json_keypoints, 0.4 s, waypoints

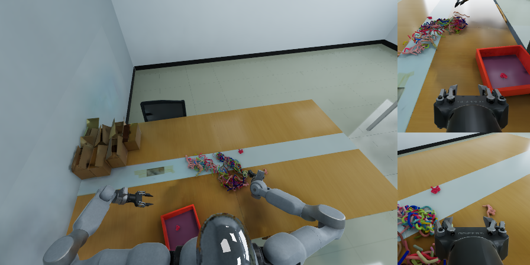R 563 -374 99, 70 -28 -66, -40 -91 -4, 74. L 362 375 152, 13 -71 -70, -98 -18 0, 51. Camera -49 49 1308, 65 0 -76, -3 -100 -3
{"right": {"points": [479.1, -340.4, 177.9, 581.8, -330.9, 100.7, 544.0, -416.7, 96.8]}, "left": {"points": [347.0, 460.2, 235.8, 327.2, 369.1, 152.3, 397.6, 381.6, 152.6]}}

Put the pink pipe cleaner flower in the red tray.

{"right": {"points": [624.1, -309.5, 185.2, 730.3, -289.8, 114.8, 703.5, -380.2, 112.3]}, "left": {"points": [347.0, 460.2, 235.7, 326.8, 369.0, 152.2, 398.0, 381.7, 152.5]}}
